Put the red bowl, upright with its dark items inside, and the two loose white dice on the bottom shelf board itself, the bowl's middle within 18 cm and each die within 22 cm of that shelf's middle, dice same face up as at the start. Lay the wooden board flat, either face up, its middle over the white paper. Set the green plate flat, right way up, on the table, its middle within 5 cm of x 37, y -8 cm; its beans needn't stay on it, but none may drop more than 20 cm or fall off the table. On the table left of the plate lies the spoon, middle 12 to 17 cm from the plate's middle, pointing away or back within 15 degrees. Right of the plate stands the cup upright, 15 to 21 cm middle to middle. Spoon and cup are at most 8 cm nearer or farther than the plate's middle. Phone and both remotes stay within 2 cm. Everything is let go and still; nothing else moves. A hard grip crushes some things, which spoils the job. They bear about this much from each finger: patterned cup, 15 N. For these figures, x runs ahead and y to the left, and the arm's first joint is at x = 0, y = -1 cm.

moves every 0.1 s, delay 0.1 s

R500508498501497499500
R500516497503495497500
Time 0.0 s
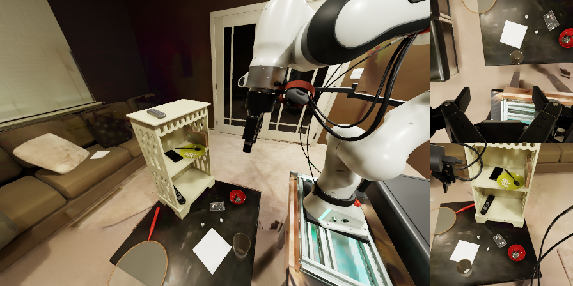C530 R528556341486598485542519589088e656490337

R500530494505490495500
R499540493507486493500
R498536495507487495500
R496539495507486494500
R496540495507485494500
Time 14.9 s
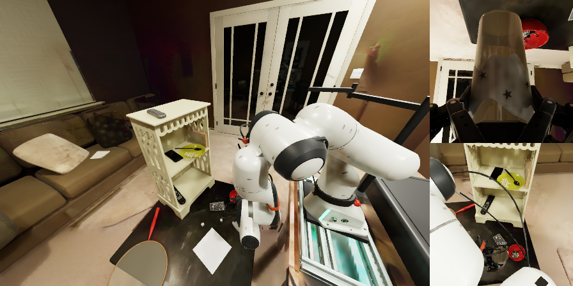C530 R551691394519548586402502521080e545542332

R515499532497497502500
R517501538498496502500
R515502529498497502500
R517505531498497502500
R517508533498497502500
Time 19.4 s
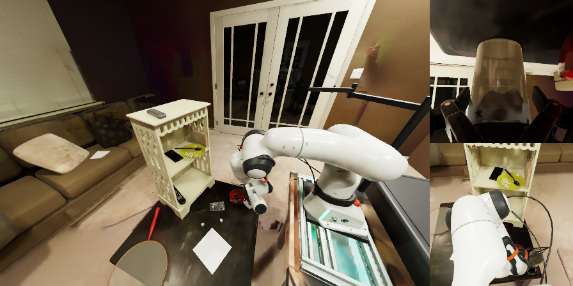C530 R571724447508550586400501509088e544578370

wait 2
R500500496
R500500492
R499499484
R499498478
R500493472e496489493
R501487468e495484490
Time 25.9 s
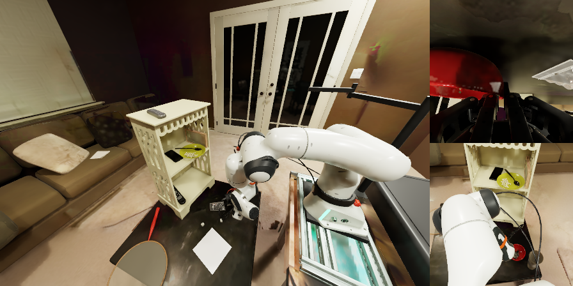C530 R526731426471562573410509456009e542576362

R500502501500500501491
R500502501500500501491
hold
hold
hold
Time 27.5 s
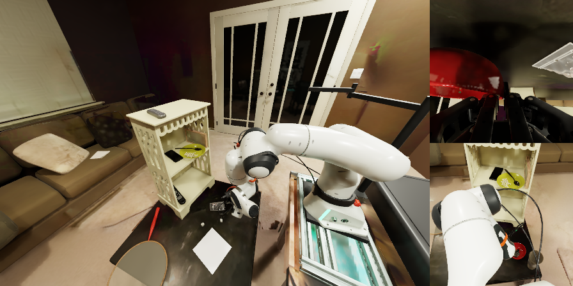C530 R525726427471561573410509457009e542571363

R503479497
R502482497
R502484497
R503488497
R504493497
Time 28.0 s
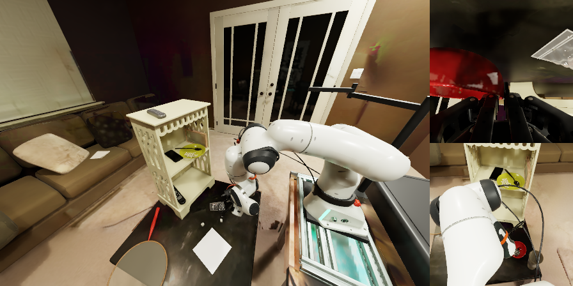C530 R525721427470562573410509457009e541566363

R503498498
R502501498
R500503499
R498503499
R498503500
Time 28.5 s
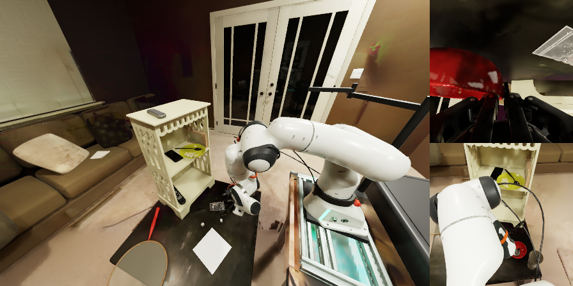C530 R526719426471562573410508457009e541564362

R499503501
R500503502
R500503502
R500503502
R500503502
R499503502
R499502502
R499501502
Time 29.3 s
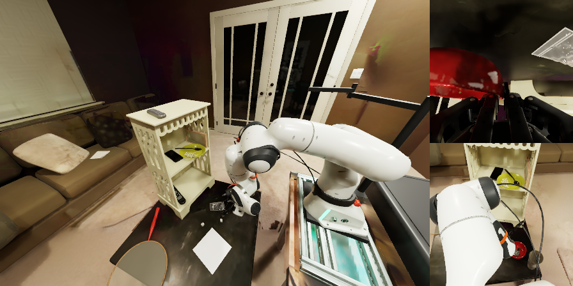C530 R526720426470562573410508456009e541564362

hold
hold
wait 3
R492496500500499499491
R483493501500497499491
R470487502500495499491
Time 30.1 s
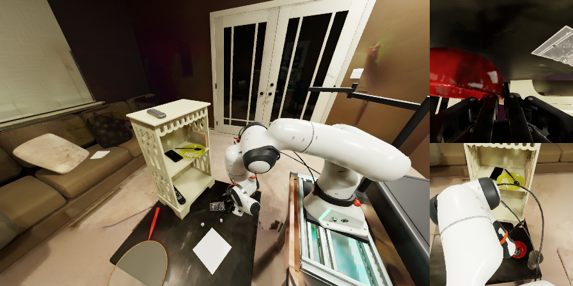C530 R525720427470561573410508456009e541565362

R461482503500494498491
R460480502499493498491
R458478502498493497491
R458477502498493497491
R457477502498493497491
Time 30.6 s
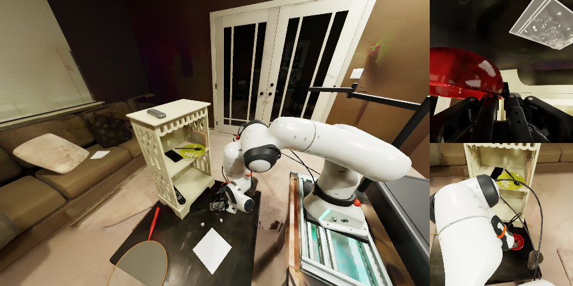C530 R511714429464559572413507450009e541562361

R468482501499494497491
R468482501499494497491
R466482501499493496491
R461480502498492496491
R468483501498493497491
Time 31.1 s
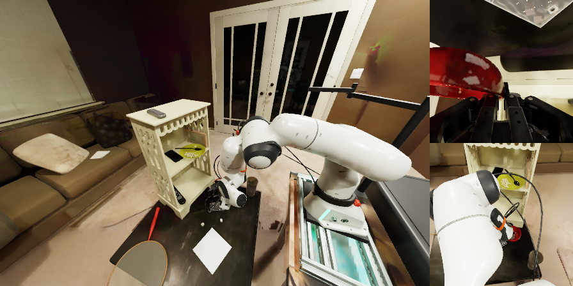C530 R496708430459559569417508444009e541559362

R466483504498494497491
R465485507499494497491
R462486509499494497491
R459490514499495497491
R458495520498496497491
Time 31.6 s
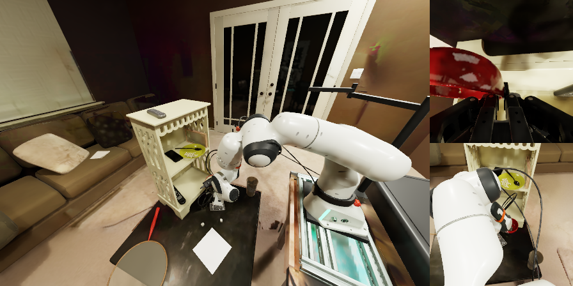C530 R482702432454559566422508438009e541558363

R463500522498497497491
R464507526498499497491
R465512529499500497491
R466514527499500497491
R466515525e510540530
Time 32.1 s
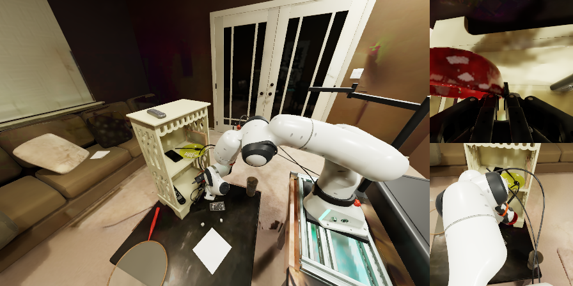C530 R468700440453560565423508436009e543563369

R468515522e512539530
R471514520
R477512516
R481511513
R483511511
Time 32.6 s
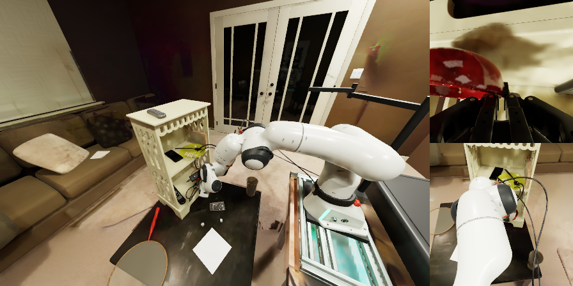C530 R459703447453560565423510436009e545573376

R484510509
R486509508
R490507507
R492507506
R493508506
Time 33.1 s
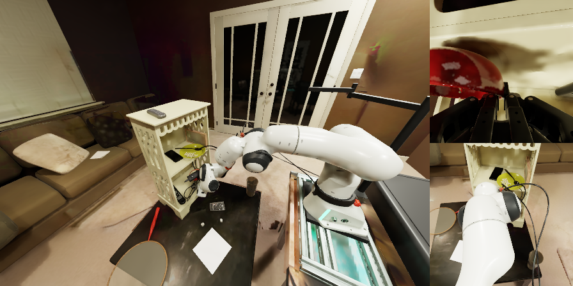C530 R455705449453560565424510436009e548580379

R493508506e512516517
R494507506e512515517
R494506507
R496503509
R497502508
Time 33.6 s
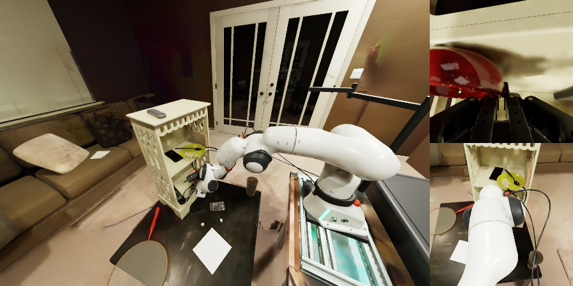C530 R453708449453561564424509436009e550584382

R498502506499501500520
R499502505499501500520
R499502504499501500520
R499502504499501500511
R500501505
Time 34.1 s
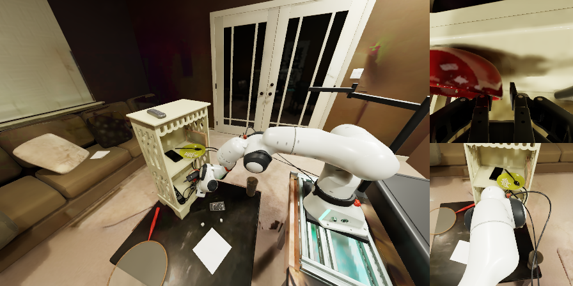C530 R452708450453561564424509436028e551585383

R500500504
R500500502
hold
R499500498
R500500498
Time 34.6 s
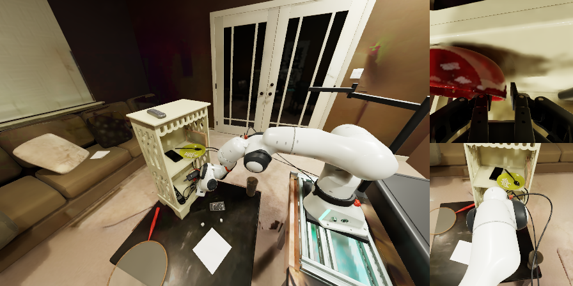C530 R452708451454561564423509436029e552586384

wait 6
R501498497
R502495496
R504490494
R506486493
R509480492
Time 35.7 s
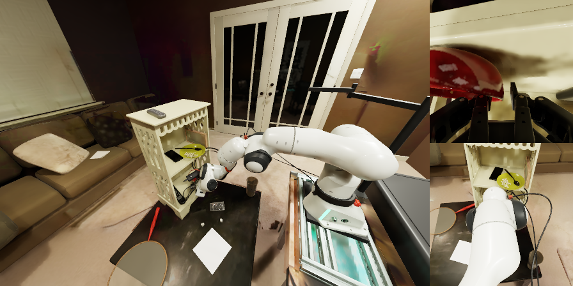C530 R452708450453561564424508436029e551585383

R511475492
R515470488
R519468485
R526466478e485433484
R532464472e487428480
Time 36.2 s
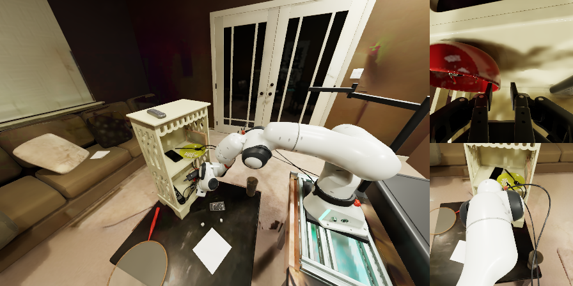C530 R454703446453562562424508435029e547576380

R531468474
R533472467501501500513
R534476462501501500513
R533480462501501501511
R531487460501500501500
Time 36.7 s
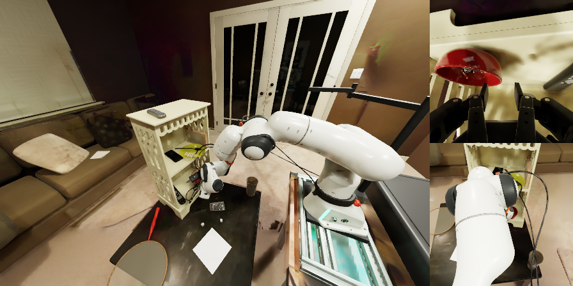C530 R463698436454563562424508435042e544561375

R528494458500499502500
R525499459
R522504460500499503500
R520507460500498503500
R518509460499498503500
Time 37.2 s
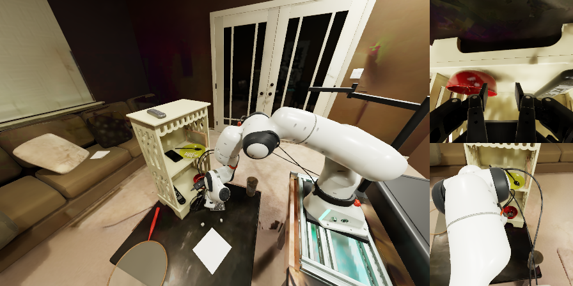C530 R471702421455565561424508435043e543555368

R512503471500498503500
R510505472500498503500
R510509470500498504500
R512514465500497504500
R510511472500497504500
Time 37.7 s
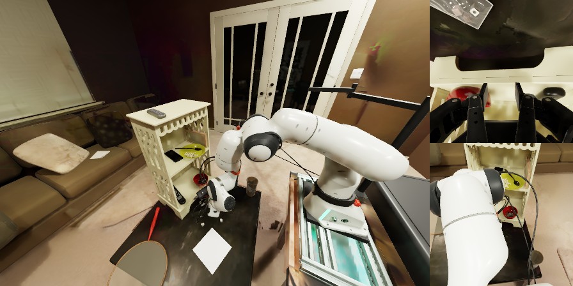C530 R477707409454567559425506434043e542556364

R510512470500497504500
R510513468500498504500
R511515464499497504500
R508511472500498504500
R507510474500498504500
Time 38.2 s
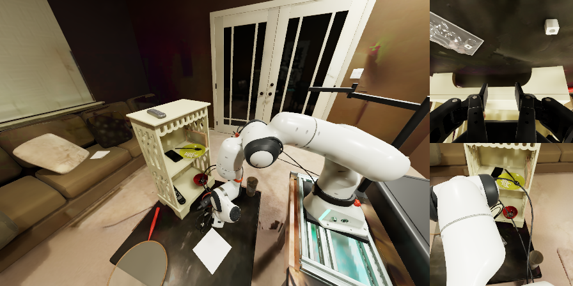C530 R482715397453568556426504433043e541560360

R506508477500498504500
R506507477500498504500
R505506479500498504500
R504504482500498504500
R502501488501498504500
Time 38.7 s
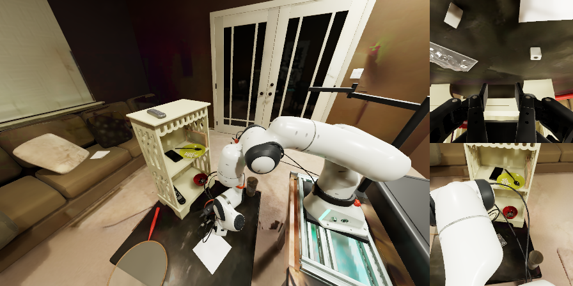C530 R485720389452569554427503432042e541563357

R501499490501498504500
R500499491501499504500
R500499490501499504500
R500499489501499504500
R500499489501498504500
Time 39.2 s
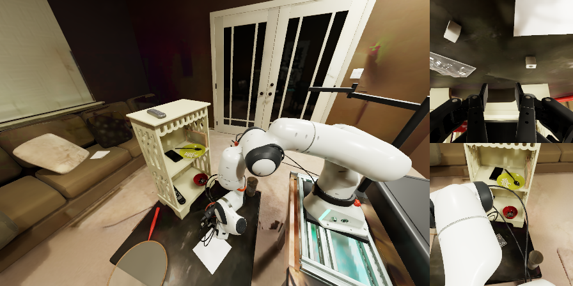C530 R486722385452569554427502432042e541565356

R500500489501499504500
R500498492501499504500
R499497495501499504500
R498495497501499504500
R497495498501499504500
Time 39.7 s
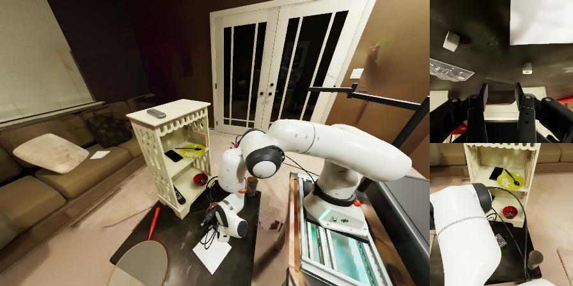C530 R487724383451569553427502431042e541566355

R497494498501499503500
R497494498501499503500
R498495497501499503500
R499496497
R500497497
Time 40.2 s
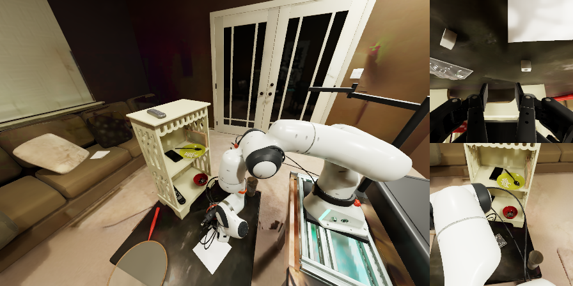C530 R486723383449567554427501431042e541566355

R500497499
R500498500
R500498501
R500498501
R500498501
R500498501
R500498501
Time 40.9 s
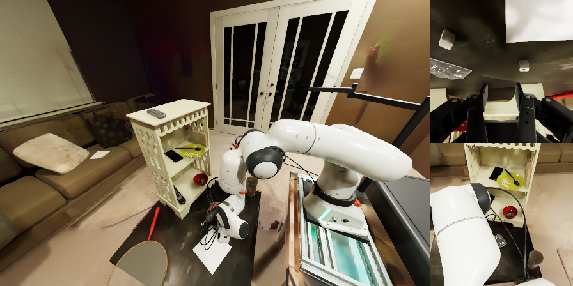C530 R486723382448567554428500431042e540566354

hold
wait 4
R496503499
R491506498
R482511495
R473516492
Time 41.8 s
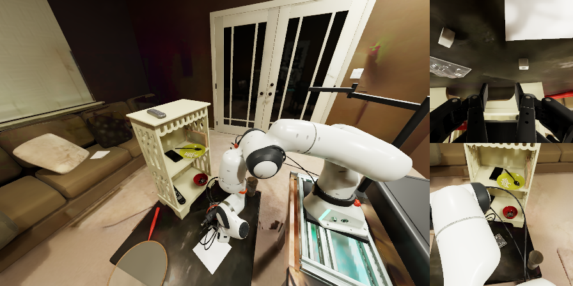C530 R485722382448566554428500431042e540565354

R470524491
R471532492
R478537496499501497500
R483539499498501497500
R489537502498501497500
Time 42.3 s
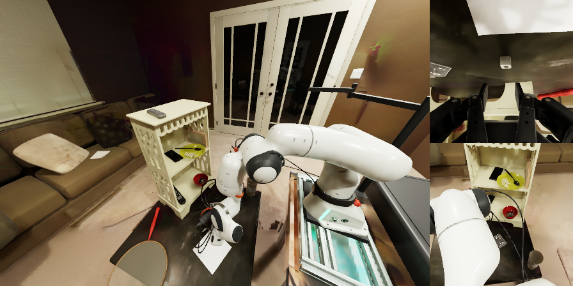C530 R476725380446565554429499430042e541571354

R492534502498502497500
R494529501498502497500
R495525499498502497500
R496520498499501497500
R497517497499501497500
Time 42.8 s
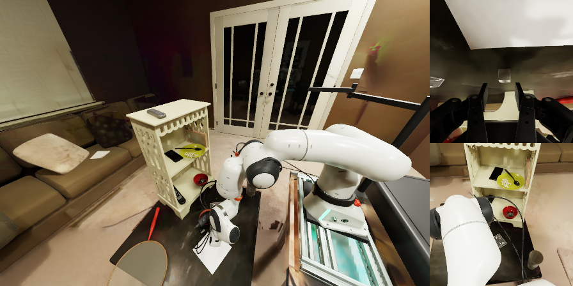C530 R474732382447565554429499430042e542579355

R499515497498501497500
R499514497498501497500
R500513497498501497460
R500513497498501497460
R499511498499501498460
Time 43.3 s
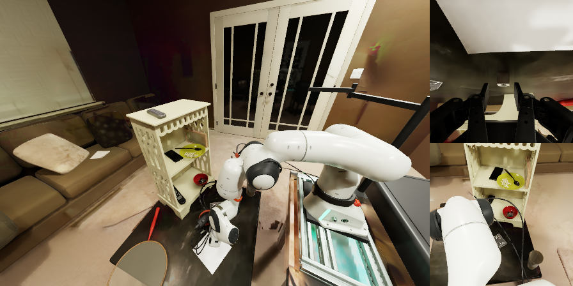C530 R473733381447566554429500430035e543581356

R498507499499501499470
R498504499500501500481
R500503499500500500484
R501503499500500500484
R501503499500500500484
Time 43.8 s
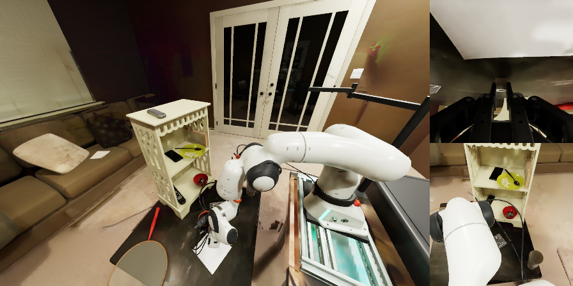C530 R473735381449567554428500431016e543582356

R501503499
R501503499
R502503499
R502503499
R502499499
R502496499
R502488499
R502481499
R502473499
R502466499
R503464500
R504465500
R506471500
R507477500
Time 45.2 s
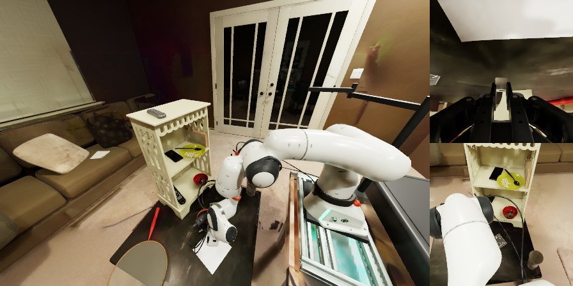C530 R471730381449567554428500431016e542578356

R507481500
R506483500
R505484500
R505485500
R507489499
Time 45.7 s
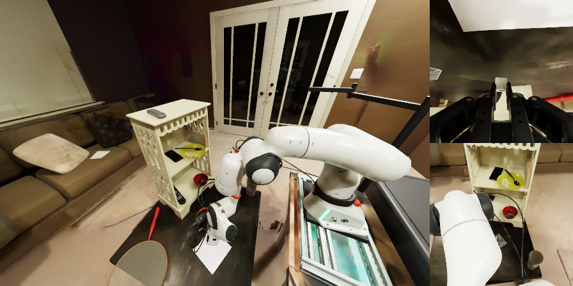C530 R471726381449567554428500431016e541574356

R508495499
R507499500
R504502500
R501502501
R498502501
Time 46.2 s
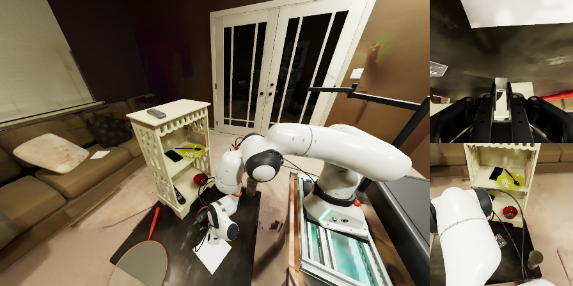C530 R474724381450568554427500431016e541570355

R497501501
R497502501
R497502500
R498502500
R498503499
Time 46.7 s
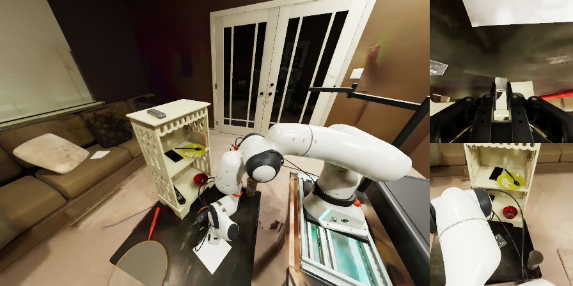C530 R474724381449567554428501431016e541570355

R498503499
R499503499
R499503499
R497499508
R496495516499501500490
R495488529499502500490
R496483539499503499490
R498482538498503499490
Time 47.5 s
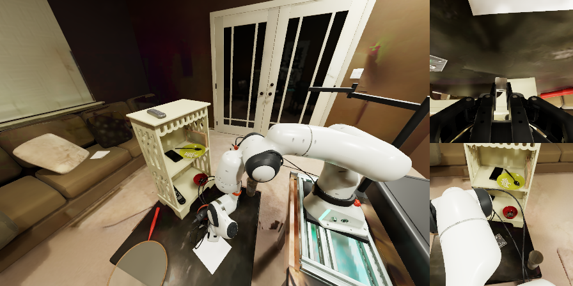C530 R472722385448565555428500431016e541570356

R498479539497503498490
R498478539496503497490
R499476541496503497490
R501481529496502497490
R501481529497502497490
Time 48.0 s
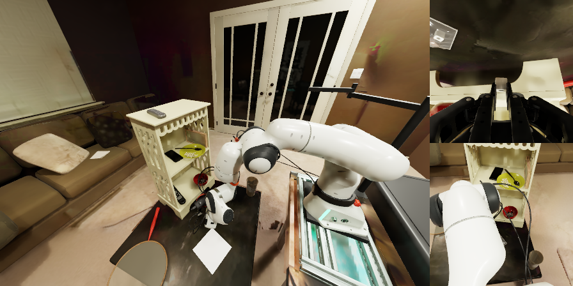C530 R469716401449564558425500434016e541567362

R501481531497503497490
R501479536497503497490
R498478541497503497490
R495478544497503497490
R494482538497502496490
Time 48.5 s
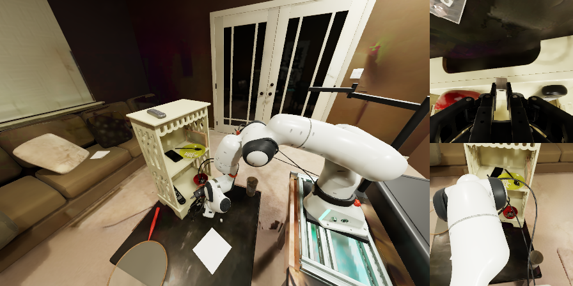C530 R468709415451564560422500437016e542563368

R487488536496501496490
R482494534496501496490
R484499525497501497490
R482507521497501497490
R482514516497500497490
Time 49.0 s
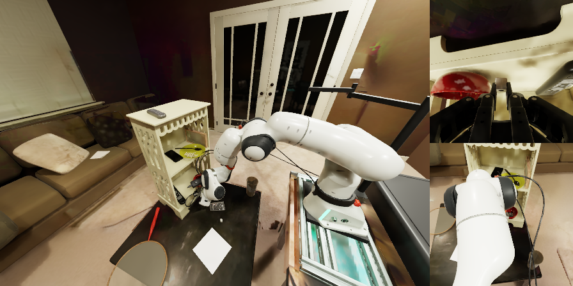C530 R462704428453564560421500438016e544564374

R481516514497500497490
R485514511497500497490
R487514510497500498490
R488513509497500498490
R489512509497500498490
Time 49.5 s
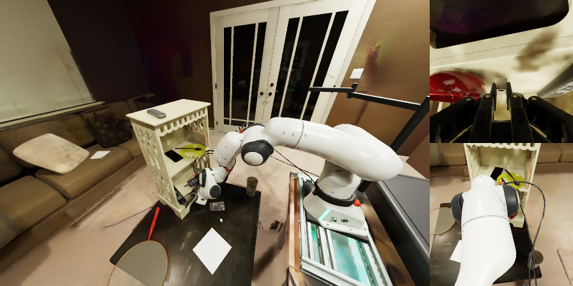C530 R456707432453564561421501439016e545571377

R490511508496500498490
R493509506496500498490
R494509505496500498490
R495510504496500498490
R496510503496500498490
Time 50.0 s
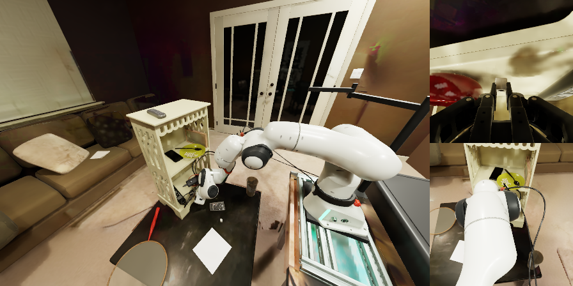C530 R454709434454564561421501439016e547577378

R496510503496500498490
R497509503496500498490
R497507502496500498490
R498505502496500499490
R499504501496500499490
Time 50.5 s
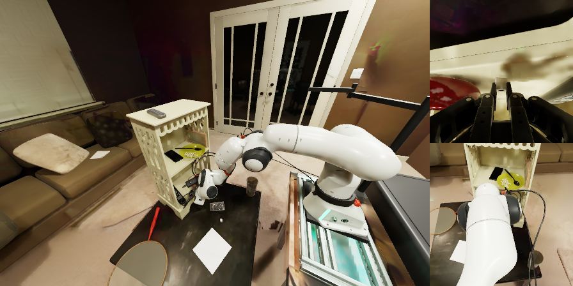C530 R453711435454564561421501438016e548581379

R499503501496500499490
R500502500496500498514
R500502501497500498514
R500501501498500499514
R500501500499500499506
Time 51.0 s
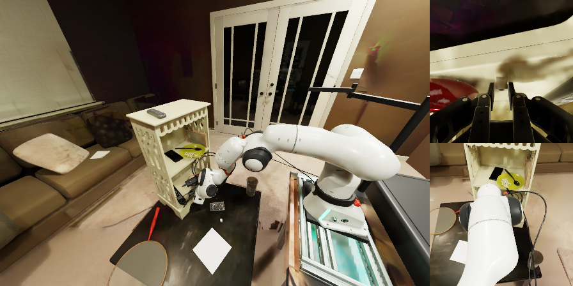C530 R452712435454566559421500439027e548582380

hold
R500501498
hold
hold
hold
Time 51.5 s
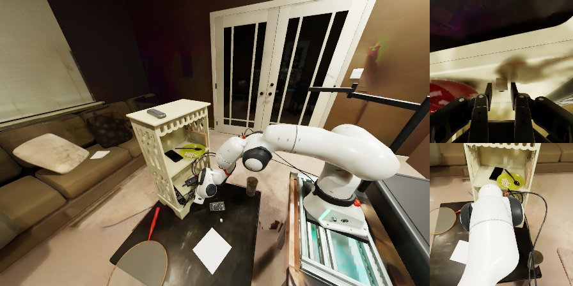C530 R452712435455567558421500438030e548581380

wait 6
R502496499
R503493497
R507486492
R512479486
R522469476
R530461469
R538462466502501500512
R545465465502502500512
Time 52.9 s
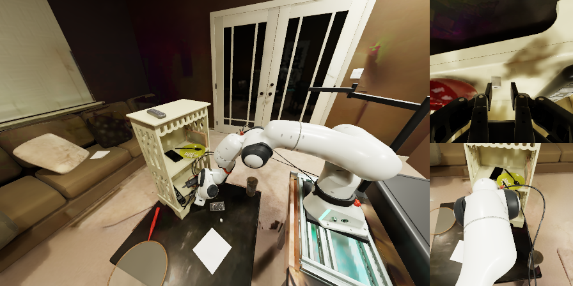C530 R455708428454568557422499438031e546573377

R545471469502502500510
R549481473502503500500
R551489476502503501500
R548494479502503501500
R547500480501502502500
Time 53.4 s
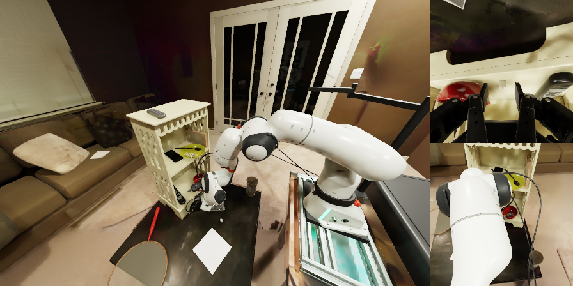C530 R468705417457568559420501440042e543559370

R545503480501502502500
R544506480501502503500
R531500484501501503500
R529501483501501503500
R530503483501501503500
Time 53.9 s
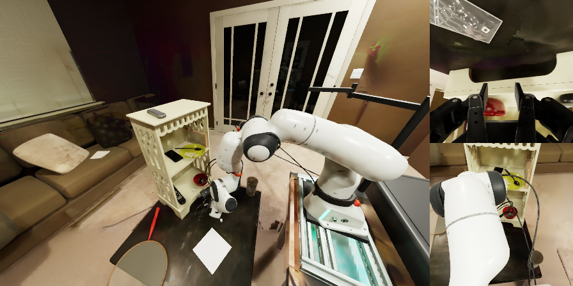C530 R484711411460569561418502443042e542557366

R535507481501501503500
R527504484501500503500
R525506485501500504500
R522505486500500504500
R521506486500500504500
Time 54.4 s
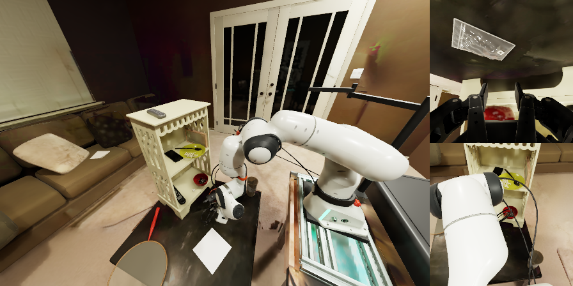C530 R494716406462568562416503446042e542558364

R519505487500500504500
R515503488500499504500
R509500491500498504500
R507498492501498504500
R506497493501498504500
